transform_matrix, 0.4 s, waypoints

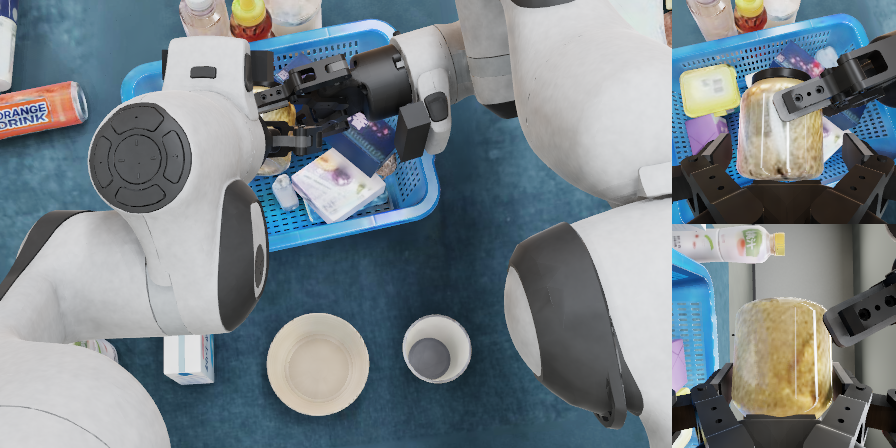R 535 69 213, -24 97 0, 1 0 100, 69. L 505 75 240, 42 -17 -89, -15 -98 12, 85. Camera 161 22 1031, 29 -2 -96, -8 -100 0
right matrix: -0.971 0.013 -0.239 0.535 -0.239 0.000 0.971 0.069 0.013 1.000 0.003 0.213; gripper: 0.069
left matrix: 0.895 -0.153 0.419 0.505 -0.087 -0.981 -0.172 0.075 0.437 0.118 -0.891 0.240; gripper: 0.085

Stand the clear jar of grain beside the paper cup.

right matrix: -0.946 -0.179 -0.271 0.507 -0.276 0.004 0.961 -0.003 -0.171 0.984 -0.053 0.200; gripper: 0.050
left matrix: 0.885 -0.141 0.443 0.492 -0.069 -0.982 -0.175 0.080 0.460 0.124 -0.879 0.292
